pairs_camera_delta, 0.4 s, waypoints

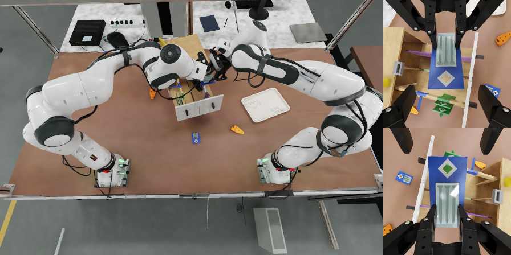R 101 -272 986, -47 35 81, -44 -89 13, 34. L 30 -244 937, 29 1 96, 43 89 -14, 88. Camera 1192, -2 -41 -91

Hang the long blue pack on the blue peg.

R: position x=+0 y=+0 z=+0 grip=-34 | L: position x=+12 y=-5 z=+21 rotation rx=+0.5 ry=+1.0 rz=-0.3
